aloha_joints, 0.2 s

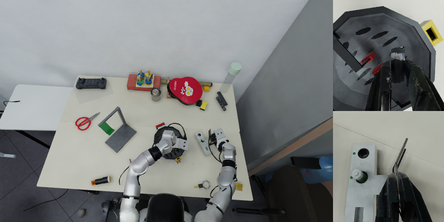R joints -77 -48 100 66 93 11 38, 452 -249 66, 67 33 -67, 45 -89 0, 3. L joints -103 18 -81 40 -24 41 -78, 344 -18 120, -4 -22 -98, -99 14 1, 16. Camera 46 19 1061, 49 2 -87, 7 -100 2
[-1.794, 0.314, -1.416, 0.707, -0.420, 0.721, -1.353, 0.19, -1.349, -0.844, 1.737, 1.152, 1.620, 0.195, 0.665, 0.03]

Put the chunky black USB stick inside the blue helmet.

[-1.761, 0.309, -1.417, 0.709, -0.415, 0.715, -1.321, 0.00, -1.336, -0.824, 1.735, 1.183, 1.622, 0.189, 0.674, 0.00]
